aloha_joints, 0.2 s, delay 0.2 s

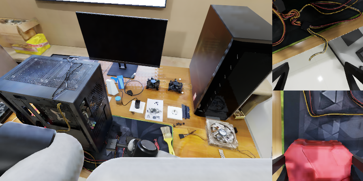R joints 4 21 -70 -118 -54 74 -55, 270 95 49, 3 29 -96, 99 -12 -1, 82. L joints 26 125 -47 -119 49 -35 1, 184 398 92, 42 -29 -86, -57 -82 0, 88. Torso joints 720. Base. Camera 64 57 689, 70 0 -72, 1 -100 0
[0.448, 2.177, -0.827, -2.081, 0.847, -0.611, 0.018, 0.98, 0.063, 0.367, -1.229, -2.065, -0.951, 1.283, -0.963, 0.91, 0.720, 0.000, 0.000, 0.000]

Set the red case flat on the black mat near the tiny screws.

[0.448, 2.177, -0.827, -2.081, 0.847, -0.611, 0.018, 1.00, 0.102, 0.347, -1.203, -2.018, -0.951, 1.242, -0.937, 0.45, 0.720, 0.000, 0.000, -0.001]
